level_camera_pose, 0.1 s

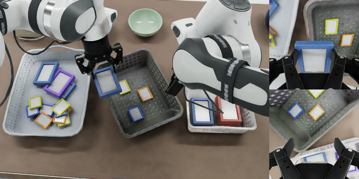R 108 711 420, -26 97 4, 32 4 95, 87. L -104 726 455, 8 98 -20, 94 -1 33, 66. Camera 858, -1 88 48, 100 1 0
R527678355474597504532504595087 L474682364508598480594499533066

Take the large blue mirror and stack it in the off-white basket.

R523678353478597508537500593087 L478682360512598485583498556051
